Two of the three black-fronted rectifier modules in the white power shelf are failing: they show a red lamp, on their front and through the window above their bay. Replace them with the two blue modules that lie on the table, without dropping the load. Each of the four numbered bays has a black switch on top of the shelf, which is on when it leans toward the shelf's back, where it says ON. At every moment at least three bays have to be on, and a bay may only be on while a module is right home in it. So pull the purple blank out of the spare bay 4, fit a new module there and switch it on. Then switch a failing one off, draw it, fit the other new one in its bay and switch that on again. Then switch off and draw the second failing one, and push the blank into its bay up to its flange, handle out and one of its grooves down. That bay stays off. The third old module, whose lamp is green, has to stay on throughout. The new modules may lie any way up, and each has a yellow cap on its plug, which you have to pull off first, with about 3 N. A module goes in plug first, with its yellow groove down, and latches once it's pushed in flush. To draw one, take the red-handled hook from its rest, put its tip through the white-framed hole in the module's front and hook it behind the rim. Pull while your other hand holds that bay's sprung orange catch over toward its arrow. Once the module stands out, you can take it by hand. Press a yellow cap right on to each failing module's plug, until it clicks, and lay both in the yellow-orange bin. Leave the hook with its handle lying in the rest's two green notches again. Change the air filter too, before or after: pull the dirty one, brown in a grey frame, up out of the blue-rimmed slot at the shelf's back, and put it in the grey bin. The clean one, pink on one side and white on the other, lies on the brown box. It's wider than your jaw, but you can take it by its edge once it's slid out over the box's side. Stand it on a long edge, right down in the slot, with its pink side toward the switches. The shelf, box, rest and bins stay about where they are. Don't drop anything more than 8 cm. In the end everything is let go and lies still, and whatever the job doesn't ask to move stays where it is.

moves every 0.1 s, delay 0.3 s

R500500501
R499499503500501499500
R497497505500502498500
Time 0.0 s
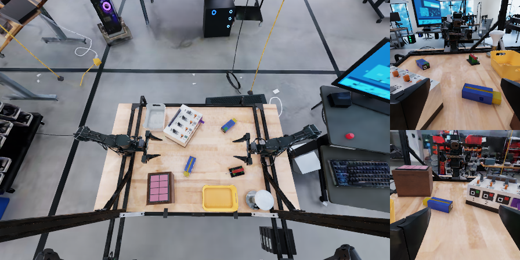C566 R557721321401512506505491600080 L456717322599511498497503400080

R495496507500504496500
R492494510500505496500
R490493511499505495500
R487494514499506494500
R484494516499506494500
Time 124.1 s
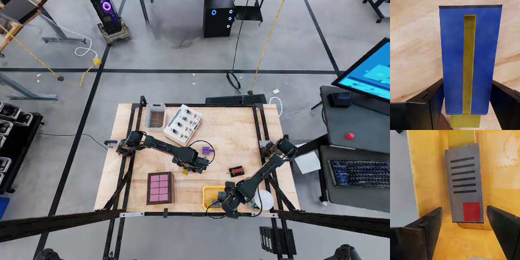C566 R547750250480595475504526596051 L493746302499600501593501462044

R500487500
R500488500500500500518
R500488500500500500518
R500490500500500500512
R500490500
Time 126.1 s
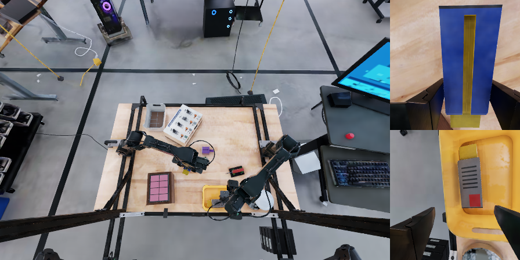C566 R547733250480595476504526597069 L493746302499600501593501462044

hold
hold
hold
hold
hold
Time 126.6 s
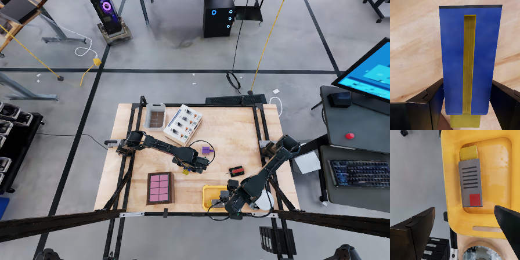C566 R547731250480595475504526597069 L493746302499600501593501462044

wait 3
R499497505498503499500
R497492521492512496500
R496485541484523493500
R499480556477531490500
R503478564473536488500
R511480563470537488500
R516483557471536490500
R519487545474530492500
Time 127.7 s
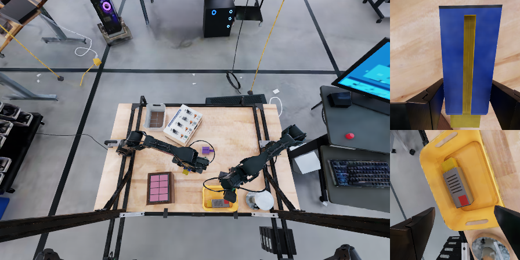C566 R545724268479589461539545580069 L493746302499600501593501462044

R517492533479523494500
R511497520487514496500
R505498507494505499500
hold
hold
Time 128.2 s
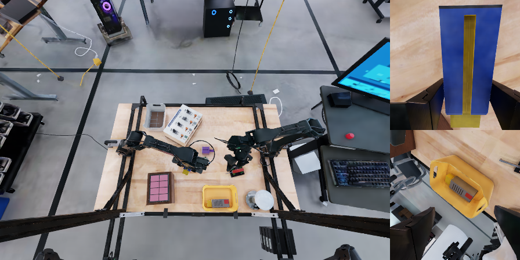C566 R552717292464572440577559525069 L493746302499600501593501462044

hold
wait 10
R499500503499502499500
R499498510497505497500
R498497519494510495500
R499495527491515492500
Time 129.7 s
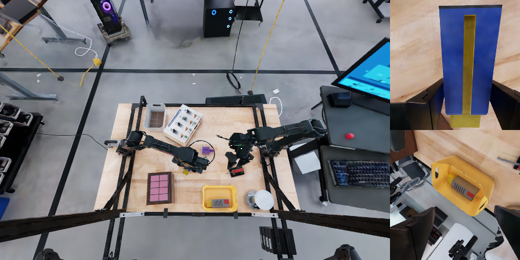C566 R553716293463570439577560521069 L493746302499600501593501462044

R499493534488519491500
R501491538485522490500
R503489541483524491500
R505487542481526491500
R507486541480526492500
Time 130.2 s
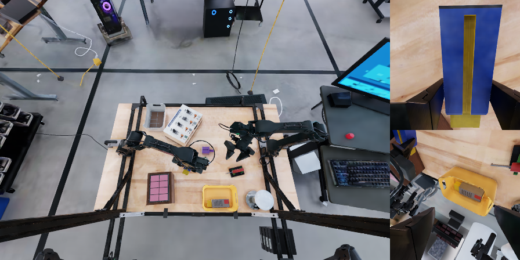C566 R552714305456566439585552494069 L493746302499600501593501462044

R509485539480525494500
R510485536481523496500
R510486531483521497500
R509488525486518499500
R507490518489513500500
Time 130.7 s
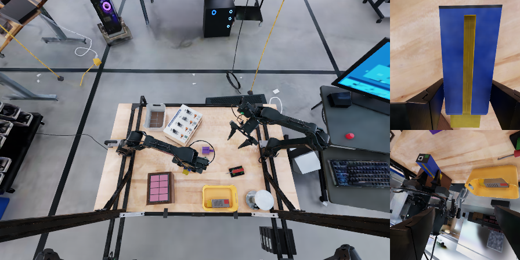C566 R555708324439554443578532447069 L493746302499600501593501462044

R505495511493508500500
R502497504497503500500
hold
hold
hold
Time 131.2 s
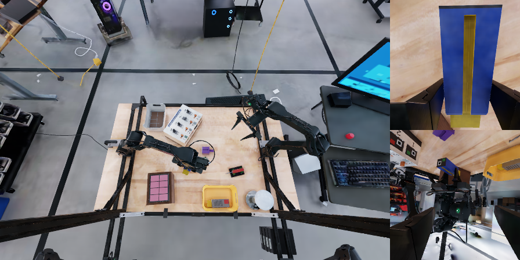C566 R559702336425544451560516422069 L493746302499600501593501462044

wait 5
L503500502500501499490
L510502504502504496490
L522501506505508491490
L532501510508512486490
L541499513511515483490
L547496516514517481490
L551491519518517481490
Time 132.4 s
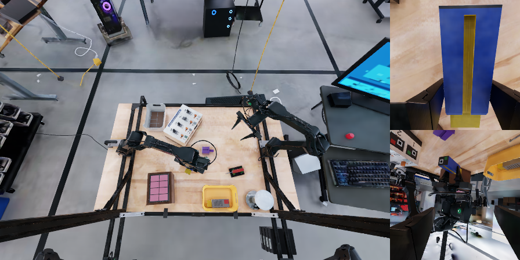C566 R559702336425543450560515422069 L499746303508600505589495456044

L553485521521516480490
L552481522523514480490
L549476522525512481490
L544472524526509483490
L537468524525506485490
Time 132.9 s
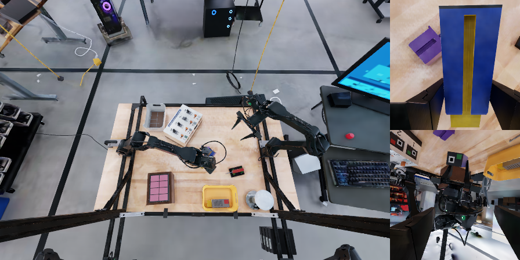C566 R559702336425543450560515422069 L523743312542587525569487429044

L530469523524503487490
L523471521522500489490
L516474518519498492490
L511478515516497494490
L507483511511498496490
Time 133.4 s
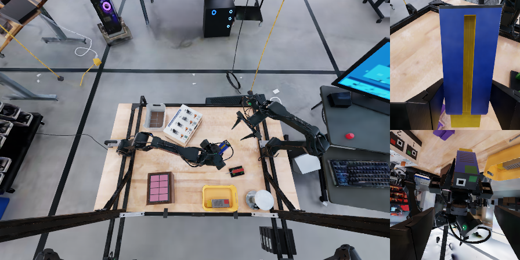C566 R559702336425543450560515422069 L542729324566557549557504418044

L504490507507499497490
L501496502
hold
hold
hold
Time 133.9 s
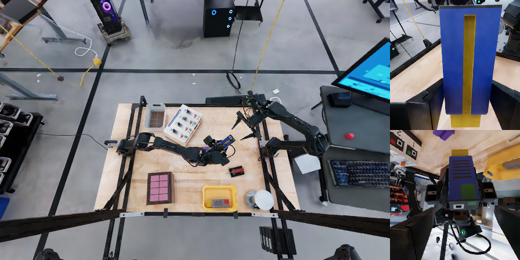C566 R559702336425543450560515422069 L546721329569540560560516421044

hold
R497503498
R494504496
R493506495
R493505496
R494505495
R494504496
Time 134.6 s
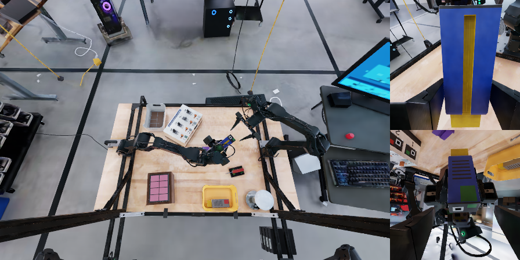C566 R557703335425543450560515422069 L546721330569539561560516422044

R495503496
R496503497
R496502497
R496503497
R497503497
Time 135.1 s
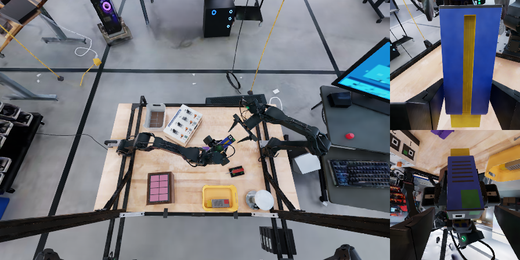C566 R554705333425543450560515422069 L546721329569539561560516422044

R497503498501500500500
R497502497
R496502498
R497502497
R497503498
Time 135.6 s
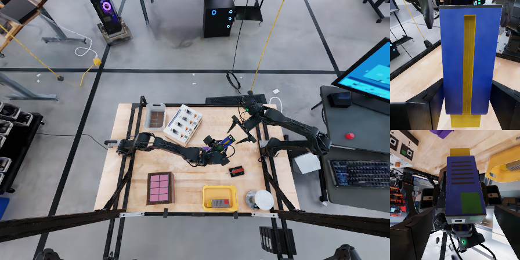C566 R553706332425544451560515422069 L546721329569539561560516422044

R496503498
R496503497
R497503498
R499501499500500500460
R500501500500501500460
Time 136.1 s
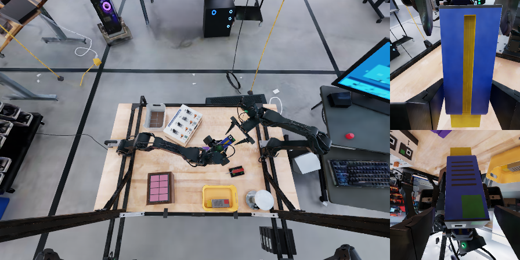C566 R551707330425544451560516422069 L546721329569539561560516422044

R500501500500500500473
R500501500500500500487
R500500500500500500486
R500500500500500500486
hold
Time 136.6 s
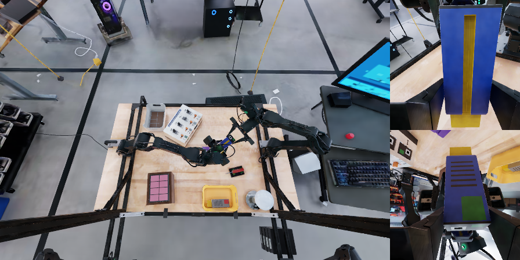C566 R550708330425544451560516422044 L546721329569539561560516422044

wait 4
L500500501500500501515
L500500500500500500515
L500500500500500500512
L500502500
hold
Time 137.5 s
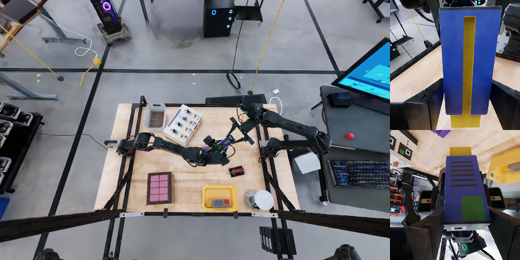C566 R550708330425544451560516422044 L546721329569539561560516422051

hold
hold
L498506499503500496500
L495510498505501492500
L494514498507502491500
L496508498505502494500
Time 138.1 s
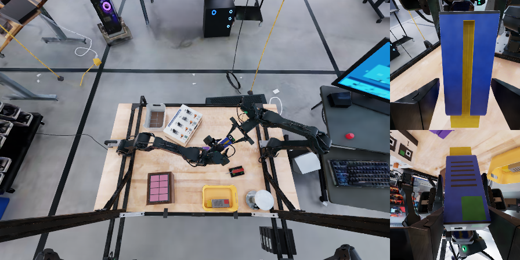C566 R550708330425544451560516422044 L546721329569538561560516422057

L496508499505501494500
L495509499506501492500
L495511499506501491500
L496509498505501494500
L497507498502501498500
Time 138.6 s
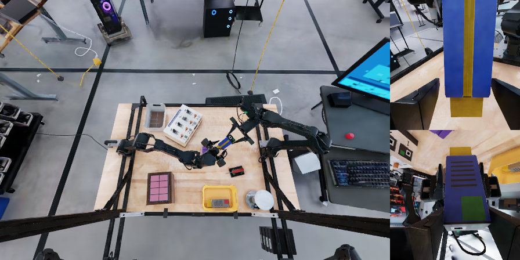C566 R550708330425544451560516422044 L544726329575523562560515422057

L497507499
L498505500500500500463
L499501499500500500463
L500500500500500500475
L500500500500500500487
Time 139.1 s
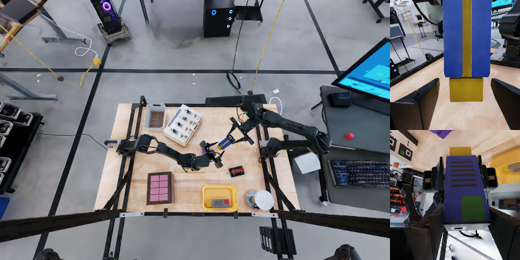C566 R550708330425544451560516422044 L542730328577515562560516422052

L500500500500500500487
L500500500500500500487
L499503499
L497506499
L497508500
L497509499
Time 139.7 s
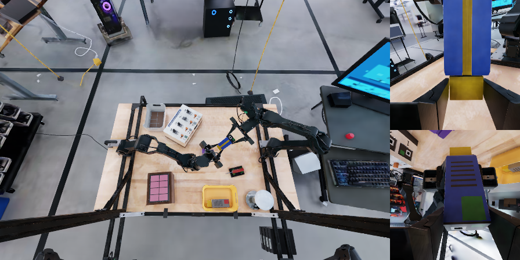C566 R550708330425544451560516422044 L542730328577514562560515422035

L497510498
L497509499
L498505500
L498504500
L498505499
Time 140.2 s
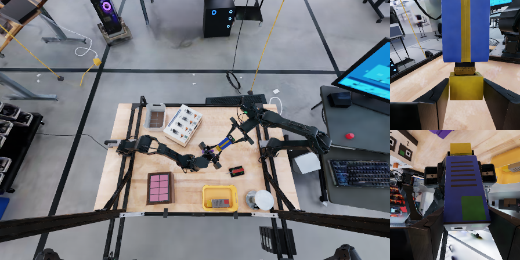C566 R550708330425544451560516422044 L541733327577515562560516421035

L498505499
L498505500
L498505499
L498505500
L498505500
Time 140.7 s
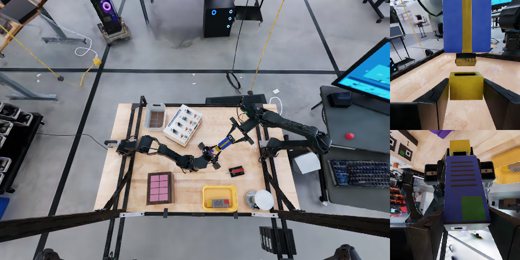C566 R550708330425544451560516422044 L540735327577514562560516422035

L498506499
L498505499
L499503500
L499501500
hold
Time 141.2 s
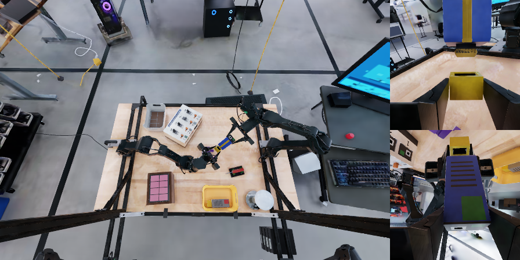C566 R550708330425544451560516422044 L539737327577514562560516422035

hold
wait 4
L499500500500502503490
L497501499500504506490
L494503498500506509490
L491503499500508512490
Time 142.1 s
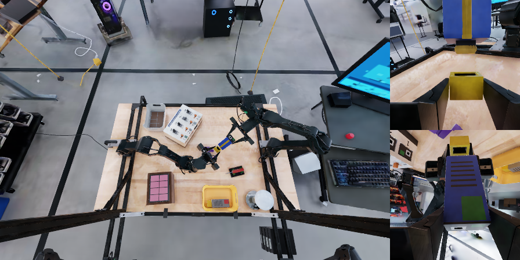C566 R550708330425544451560516422044 L538738327577515562560516422035

L486505500500510515490
L480509500499511517490
L473511499497511519490
L466514499496511521490
L459515497494511522490
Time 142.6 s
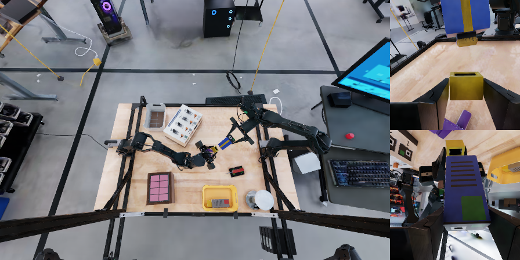C566 R550708330425544451560516422044 L534739327580530552546526415035

L452517497493511523490
L445519497492510523490
L440518497491508523490
L436518496490507523490
L434517496489506523490
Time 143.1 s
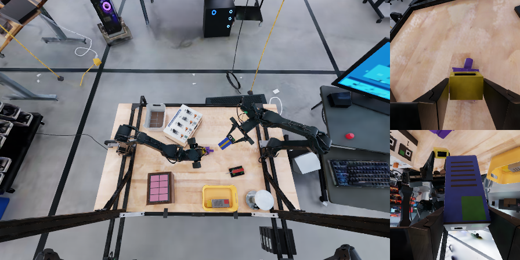C566 R550708330425544451560516422044 L514745326571563533518529406035

L434514495489505522490
L437511494489504520490
L441510493490503518490
L448508494491501515490
L457506495493501512490
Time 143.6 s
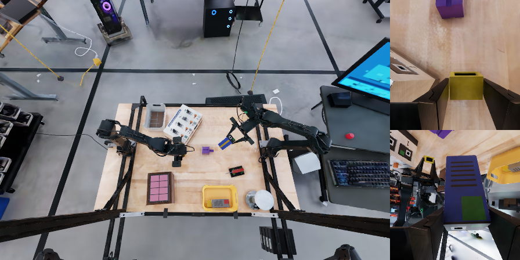C566 R550708330425544451560516422044 L482752324544589513500514401035

L469504496495500509490
L482502498497500505490
L492500499
L498500499
hold
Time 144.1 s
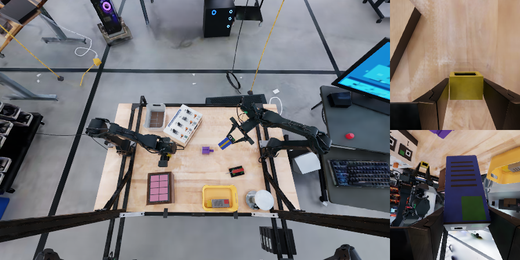C566 R550708330425544451560516422044 L461755322524597501496502400035

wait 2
R499501500
R498503501503500501490
R496507503507499501490
R494509506512498502490
R492513507515497503490
R490515509518496504490
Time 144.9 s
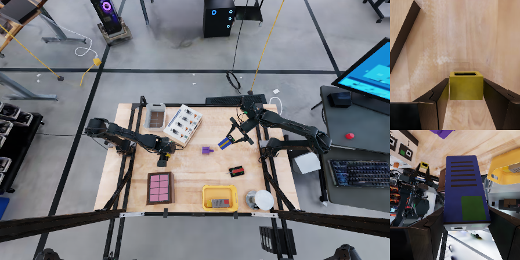C566 R550708330425544451560517422044 L460755322523597500497501400035

R489517509521495504490
R488518512524494504490
R488520512526493504490
R487521513528493503490
R486522513530492503490
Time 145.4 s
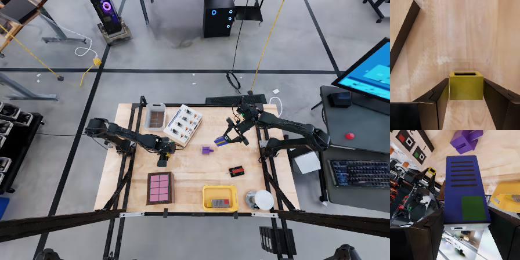C566 R546714333425552460563540434044 L460755322523597500497501400035

R486522514531491503490
R487522514532489502490
R487522514532489501490
R487521515533489500490
R488520514533489500490
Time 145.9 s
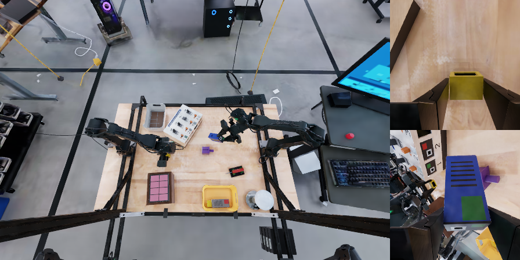C566 R539726340426564479568569475044 L460755322523597500497501400035

R489518514533488499490
R490518513533488497490
R491515512532489496490
R492513511531489496490
R494513511529490495490
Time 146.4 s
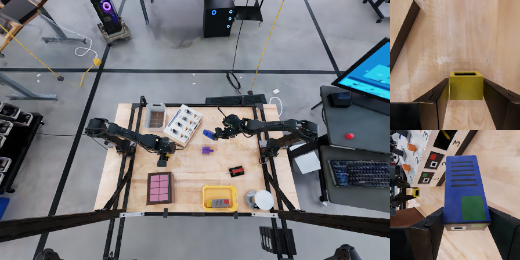C566 R533737346429570501567568531044 L460755322523597500497501400035

R494511509527490495490
R495509508525491494490
R496508507523492494490
R497506506521493495490
R498505505519494495490
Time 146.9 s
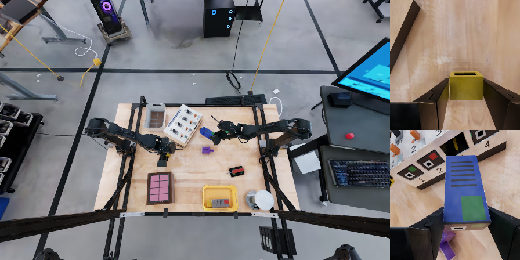C566 R530743350431570520561540568044 L460755322523597500497501400035

R499504504516495495490
R500503503512496496490
R500502503508498498490
R499501502505499499490
hold
